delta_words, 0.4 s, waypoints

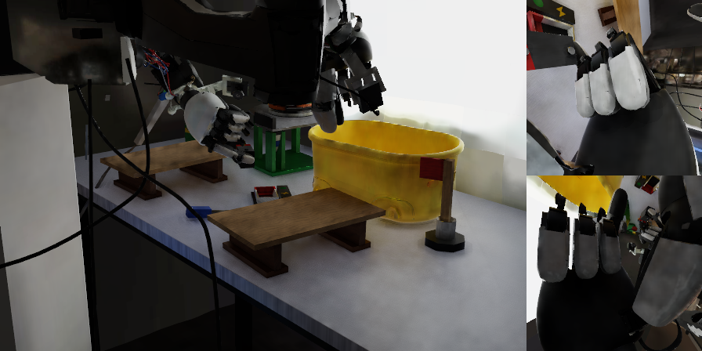R 115 226 999, -32 94 14, -38 1 -92, 40, tips 33 107 75, 35 42 81, 22 77 10, 38 76 -3, 52 74 -17. L -35 345 1247, 42 90 15, 22 6 -97, 52, tips 31 -107 76, 32 -29 79, 21 -71 12, 36 -70 -1, 51 -70 -13. Camera 438, 0 30 95, 100 0 0

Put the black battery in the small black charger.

R right 0 tipaway 0 open 5t500499500i500502500r500500500 L right 27 down 19 near 33 cw 4 close 45t500500500l500500500
